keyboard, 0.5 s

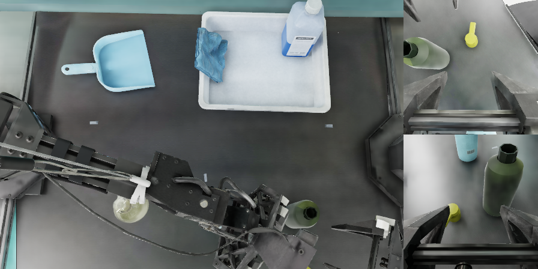R 241 707 -28, -86 44 26, 31 4 95, 64. L 113 662 -20, 50 84 -24, -54 8 -84, 55. Camera 803, -1 97 26, 100 1 0

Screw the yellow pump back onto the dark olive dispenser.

R> a5 f1 w42 i1 q8 j1 L> d19 f50 s30 k2 q19 l5 x5
